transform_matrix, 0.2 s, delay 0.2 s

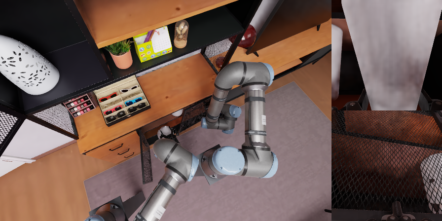R 414 -555 -520, 68 14 -72, -21 98 0, 0. L 368 -178 -564, 95 4 -31, -4 100 -1, 70. Camera 53 -28 644, 35 -17 -92, -44 -90 0
right matrix: -0.706 -0.207 0.678 0.414 -0.150 0.978 0.142 -0.555 -0.692 -0.002 -0.722 -0.520; gripper: 0.000
left matrix: -0.309 -0.042 0.950 0.368 -0.018 0.999 0.039 -0.178 -0.951 -0.005 -0.309 -0.564; gripper: 0.070

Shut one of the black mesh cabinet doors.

right matrix: -0.706 -0.207 0.678 0.419 -0.151 0.978 0.142 -0.555 -0.692 -0.002 -0.722 -0.520
left matrix: -0.308 -0.053 0.950 0.369 -0.020 0.999 0.049 -0.177 -0.951 -0.004 -0.309 -0.576; gripper: 0.030
